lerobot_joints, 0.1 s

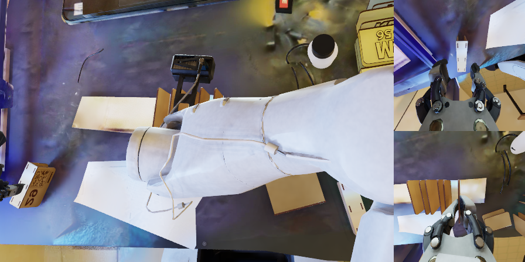R joints 26 -79 -36 -112 116 53 -40, 374 -35 110, 41 -5 -91, -13 -99 -1, 3. L joints 145 -16 -137 -124 15 -5 -74, 253 414 116, 7 -4 -100, -44 -90 1, 50. Camera 235 -201 859, 14 25 -96, -1 -97 -26
{"right_j1.pos": 25.6, "right_j2.pos": -79.0, "right_j3.pos": -36.2, "right_j4.pos": -111.6, "right_j5.pos": 115.7, "right_j6.pos": 52.9, "right_j7.pos": -40.5, "right_grip.pos": 2, "left_j1.pos": 144.8, "left_j2.pos": -15.7, "left_j3.pos": -136.5, "left_j4.pos": -124.3, "left_j5.pos": 14.7, "left_j6.pos": -4.8, "left_j7.pos": -74.0, "left_grip.pos": 42}

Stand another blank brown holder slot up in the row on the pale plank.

{"right_j1.pos": 24.7, "right_j2.pos": -80.9, "right_j3.pos": -37.3, "right_j4.pos": -110.0, "right_j5.pos": 116.1, "right_j6.pos": 51.8, "right_j7.pos": -41.2, "right_grip.pos": 0, "left_j1.pos": 146.3, "left_j2.pos": -14.7, "left_j3.pos": -135.4, "left_j4.pos": -123.6, "left_j5.pos": 15.3, "left_j6.pos": -4.2, "left_j7.pos": -71.9, "left_grip.pos": 43}
